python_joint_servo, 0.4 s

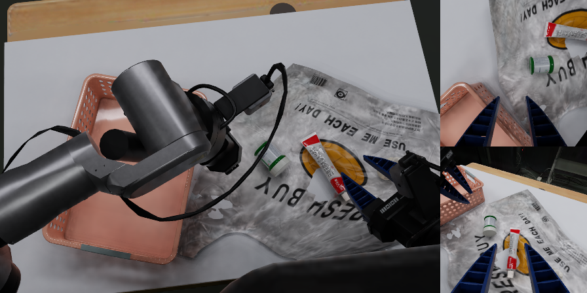R joints 14 -70 38 -128 38 19 -10, 300 -200 138, 72 42 -55, 50 -86 -1, 41. L joints -51 31 -56 -94 -132 -73 -97, 385 -2 102, 19 -28 -94, -84 -55 0, 39. Camera 127 33 920, 29 -3 -96, -11 -99 0
right.servo_j([0.251, -1.228, 0.667, -2.231, 0.657, 0.334, -0.182])
right.gripper.move(0.041)
left.servo_j([-0.895, 0.540, -0.975, -1.645, -2.305, -1.274, -1.695])
left.gripper.move(0.039)

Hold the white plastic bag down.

finish()
